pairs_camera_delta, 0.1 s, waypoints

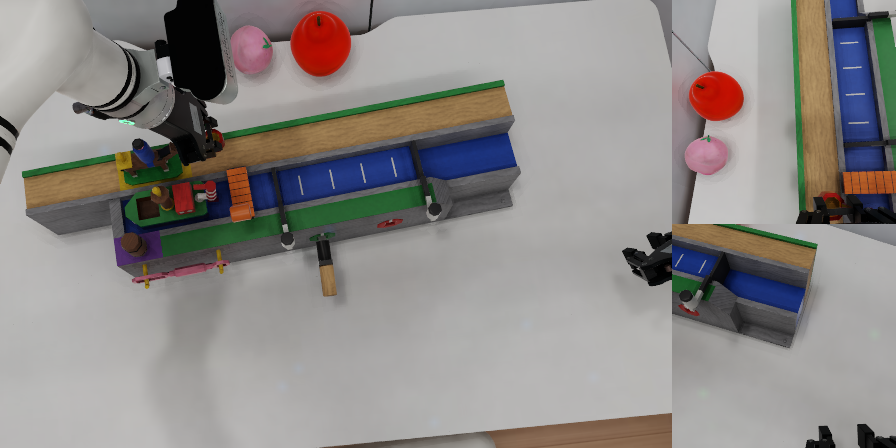R 346 28 778, -18 -6 98, 85 -50 13, 28. L -145 -101 794, 23 10 97, 22 96 -16, 23. Camera 932, 0 -25 -97

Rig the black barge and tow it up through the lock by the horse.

R: position x=+0 y=-1 z=+0 rotation rx=+0.0 ry=-0.1 rz=+0.0 grip=-1 | L: position x=+2 y=+1 z=+12 rotation rx=+0.0 ry=+0.2 rz=+0.1 grip=-23
